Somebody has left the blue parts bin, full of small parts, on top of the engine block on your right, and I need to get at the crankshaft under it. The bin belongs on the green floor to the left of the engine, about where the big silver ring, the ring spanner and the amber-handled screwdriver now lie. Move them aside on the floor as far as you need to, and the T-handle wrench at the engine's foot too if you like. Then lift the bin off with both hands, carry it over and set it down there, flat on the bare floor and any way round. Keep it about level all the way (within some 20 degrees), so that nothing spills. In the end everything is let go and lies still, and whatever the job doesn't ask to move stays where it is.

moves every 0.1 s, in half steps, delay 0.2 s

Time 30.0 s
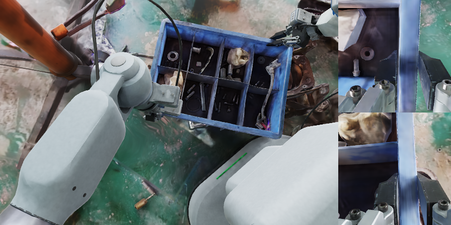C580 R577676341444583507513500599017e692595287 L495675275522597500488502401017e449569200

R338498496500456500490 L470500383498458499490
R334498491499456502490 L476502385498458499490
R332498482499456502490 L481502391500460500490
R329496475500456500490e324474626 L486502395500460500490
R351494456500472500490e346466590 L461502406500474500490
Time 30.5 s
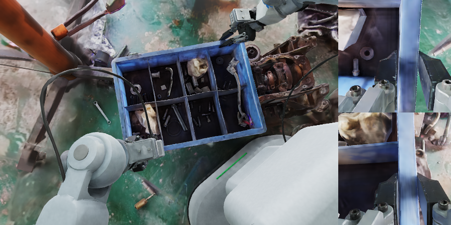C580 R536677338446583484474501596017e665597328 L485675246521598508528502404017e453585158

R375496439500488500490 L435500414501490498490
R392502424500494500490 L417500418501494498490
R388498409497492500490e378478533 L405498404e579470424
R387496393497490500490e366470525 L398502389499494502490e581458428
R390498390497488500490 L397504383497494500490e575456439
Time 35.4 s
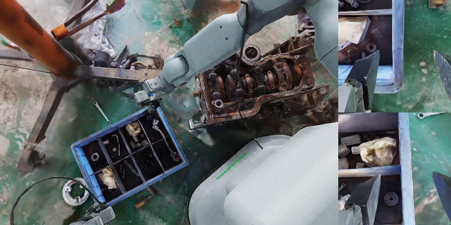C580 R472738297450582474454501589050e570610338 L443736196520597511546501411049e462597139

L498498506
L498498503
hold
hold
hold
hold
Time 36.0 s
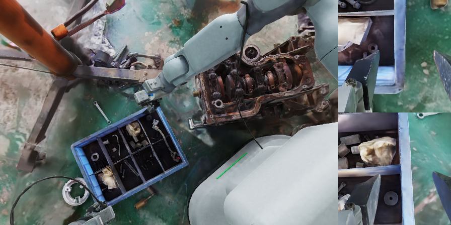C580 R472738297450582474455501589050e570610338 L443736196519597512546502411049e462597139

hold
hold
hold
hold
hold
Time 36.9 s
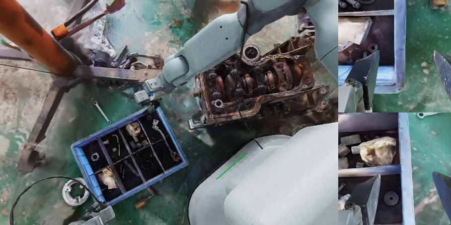C580 R472738297450582474455501589050e570610338 L443736196519597512546502411049e462597139

done
